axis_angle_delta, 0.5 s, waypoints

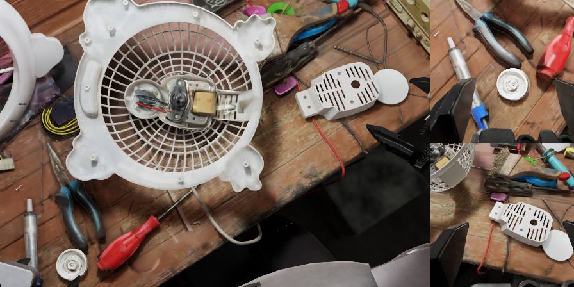R 176 -278 159, 75 31 -58, 36 -93 -3, 81. L 163 212 83, 49 -47 -74, -68 -74 2, 67. Camera 87 9 782, 21 -9 -97, -39 -92 0

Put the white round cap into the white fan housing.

left position: 0.2 -0.1 -4.3; rotation: 0.60 0.49 -0.63 24.0; gripper: 6.6
